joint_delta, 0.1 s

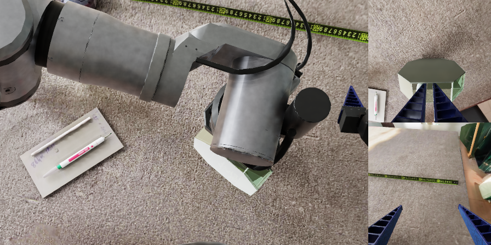R joints -10 -8 -6 -138 -14 86 -93, 440 -215 207, 81 13 -58, 17 -99 1, 103. L joints -93 34 -82 -100 81 76 26, 324 -17 134, 10 -6 -99, -46 -89 0, 14. Camera 143 27 860, 26 7 -96, 24 -97 0

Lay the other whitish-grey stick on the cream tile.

L505497496502494496499499
